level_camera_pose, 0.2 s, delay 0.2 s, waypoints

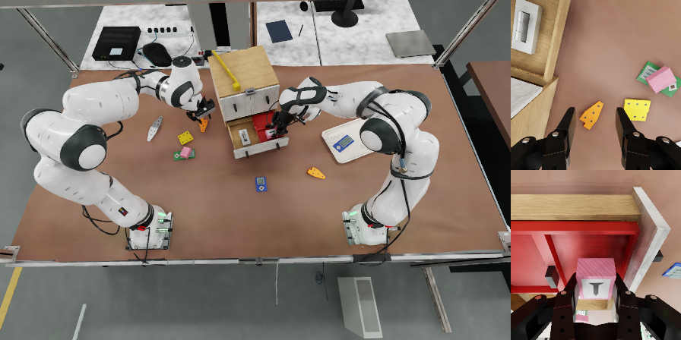R 71 1082 708, -49 86 -16, 29 -1 -96, 41. L -266 971 715, 1 100 2, -81 2 -58, 46. Camera 1192, -2 91 41, 100 2 0
R518771427451586484529499404041 L434743429501600502419502442046

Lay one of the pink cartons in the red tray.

R517774429452586485530500405001 L447743424501600502417502445046
